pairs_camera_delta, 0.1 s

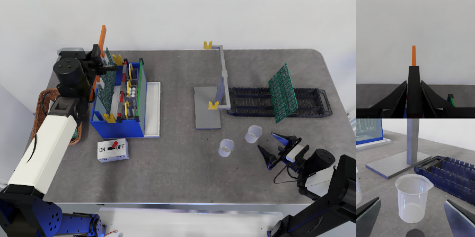R 338 85 848, -62 -58 53, 77 -57 28, 74. L -264 -202 705, -2 -76 65, 100 -3 -1, 14. Camera 870, -2 -48 -88

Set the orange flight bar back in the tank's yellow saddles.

R: position x=+0 y=+0 z=+0 grip=+1 | L: position x=+4 y=+16 z=+29 rotation rx=+0.5 ry=-0.1 rz=-0.3 grip=-14
